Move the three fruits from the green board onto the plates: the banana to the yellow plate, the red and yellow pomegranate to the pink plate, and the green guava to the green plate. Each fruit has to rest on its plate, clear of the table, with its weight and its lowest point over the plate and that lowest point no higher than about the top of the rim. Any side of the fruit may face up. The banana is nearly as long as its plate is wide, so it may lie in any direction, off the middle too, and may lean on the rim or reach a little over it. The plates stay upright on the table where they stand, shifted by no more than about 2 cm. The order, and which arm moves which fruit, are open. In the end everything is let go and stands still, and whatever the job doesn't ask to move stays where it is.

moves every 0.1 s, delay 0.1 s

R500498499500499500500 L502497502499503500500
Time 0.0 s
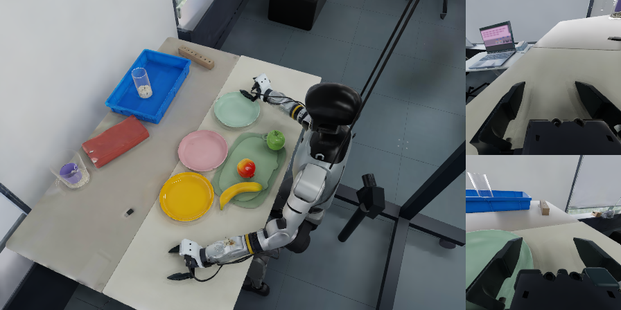C557 R512775520428516567567493574082e573756454 L445782329406530487492518598082e532754343

R501495498500498499500 L503493505498506499500
R503490494499495498500 L508485511495515498500
R504487491499492496500 L511479517493521498500
R505482486499489496500 L516478524490528497500
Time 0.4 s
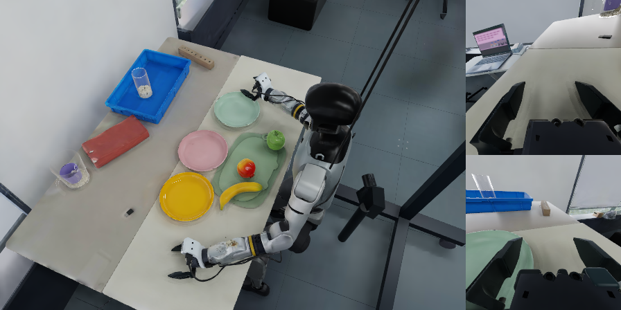C557 R513772518425518564563492577082e577756454 L448779331405532499507524597082e536753339

R505478482499487495500 L518476530490532497500
R507476477498484494500 L522478532489534496500
R509474474498482494500 L524482534489534496500
R512478470497481494500 L526487535489533497494
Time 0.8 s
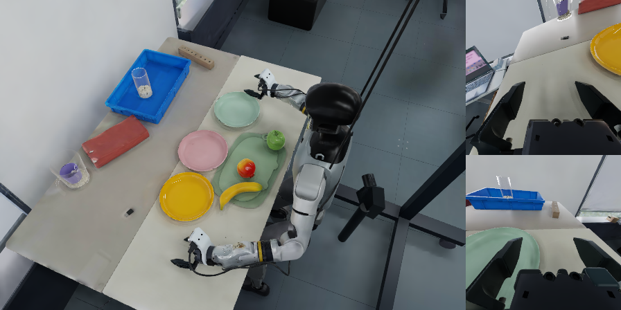C557 R515764510416525548546489588082e586754455 L456772341414540531546534582082e541748331

R513482467497480494500 L527491535490533497494
R515487465497480493500 L528494534489533496495
R516489464498481493500 L529496533488533496500
R517492463498482494500 L530497533488533497500
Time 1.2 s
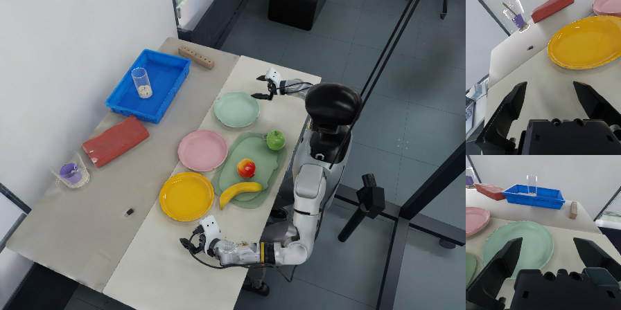C557 R520760498409534524522489597082e596750456 L465770354435549558576540551075e541743327

R518495462498482494500 L531500533488533496500
R519498462498481494500 L531500532488533496495
R520499461498481493500 L531500532488533496495
R520499461499481494500 L531500531488533497495
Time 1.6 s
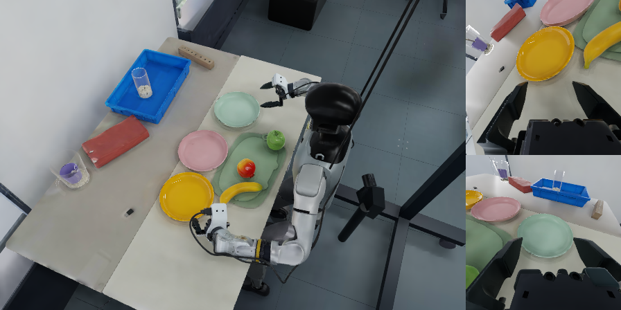C557 R526760483409542500497492600082e604745455 L477770367465561571591540510070e537738325

R519500461499482494500 L531501531488533496500
R519501461499482494500 L531501530487533496500
R519501461499481494500 L531502529487533496500
R520501461499481494500 L532503528487533496495
